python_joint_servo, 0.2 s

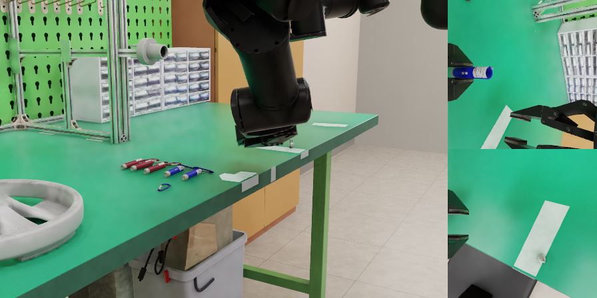R joints -64 -22 92 -105 -163 -58 -80, 403 -25 114, 0 0 -100, -90 -44 0, 25. L joints -46 52 -109 -103 55 -20 28, 407 70 62, 72 -59 -37, -63 -77 0, 13. Camera -173 1087 297, 51 -83 -22, -85 -53 0
right.servo_j([-1.122, -0.388, 1.609, -1.835, -2.838, -1.014, -1.404])
right.gripper.move(0.025)
left.servo_j([-0.804, 0.899, -1.901, -1.793, 0.967, -0.355, 0.495])
left.gripper.move(0.013)

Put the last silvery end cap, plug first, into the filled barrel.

right.servo_j([-1.073, -0.459, 1.595, -1.884, -2.830, -1.099, -1.373])
left.gripper.move(0.000)
